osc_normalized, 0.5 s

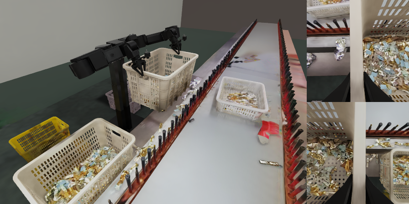R 519 -275 588, 49 1 -87, 3 -100 0, 19. L 513 232 587, 49 0 -87, 0 -100 -1, 19. Base. Camera 1059 -971 980, -46 69 -56, 83 56 0

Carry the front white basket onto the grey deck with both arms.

[0.182, -0.139, 0.332, 0.008, -0.034, -0.021, 1.00, 0.191, -0.129, 0.356, 0.005, -0.056, -0.001, 1.00, 0.000, 0.000, 0.000]
